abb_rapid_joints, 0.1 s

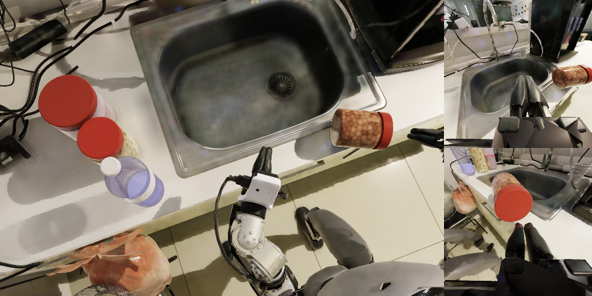R joints 19 -56 -41 3 32 24 74, 239 -309 59, 75 55 -36, 57 -82 -4, 0. L joints -37 1 10 -30 16 68 -60, 363 39 173, 70 -71 -12, -71 -70 -5, 0. Camera 271 193 841, 21 -12 -97, -51 -86 0
T_ROB_R: MoveAbsJ [19.4,-55.9,-41.1,3.0,31.6,23.5,73.7], vmax, fine, tool0;
T_ROB_R: g_MoveTo 0.0;
T_ROB_L: MoveAbsJ [-37.5,1.3,9.6,-30.5,16.4,68.0,-60.0], vmax, fine, tool0;
T_ROB_L: g_MoveTo 0.0;

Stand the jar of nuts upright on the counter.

T_ROB_R: MoveAbsJ [17.4,-57.5,-39.8,6.1,32.0,21.4,74.1], vmax, fine, tool0;
T_ROB_L: MoveAbsJ [-37.4,0.6,8.9,-29.4,16.2,67.7,-59.8], vmax, fine, tool0;
